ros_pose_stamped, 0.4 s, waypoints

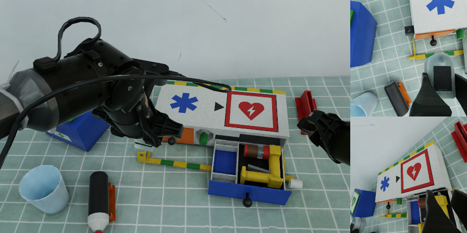R 337 -198 147, 80 28 -53, -18 -73 -66, 27. L 333 91 148, 34 -7 -94, -31 -95 -4, 35. Camera 10 22 557, 66 3 -75, 0 -100 -4
right_pose: {position: {x: 0.3373, y: -0.1981, z: 0.1467}, orientation: {x: -0.841, y: 0.242, z: -0.395, w: 0.280}}
right_gripper: {position: 0.0269}
left_pose: {position: {x: 0.3332, y: 0.0913, z: 0.1476}, orientation: {x: 0.971, y: -0.159, z: 0.176, w: 0.009}}
left_gripper: {position: 0.0353}

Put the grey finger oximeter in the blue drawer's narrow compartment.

right_pose: {position: {x: 0.3270, y: -0.1827, z: 0.1297}, orientation: {x: -0.833, y: 0.235, z: -0.322, w: 0.383}}
right_gripper: {position: 0.0262}
left_pose: {position: {x: 0.3083, y: -0.0052, z: 0.1370}, orientation: {x: 0.964, y: -0.091, z: 0.248, w: 0.018}}
left_gripper: {position: 0.0000}
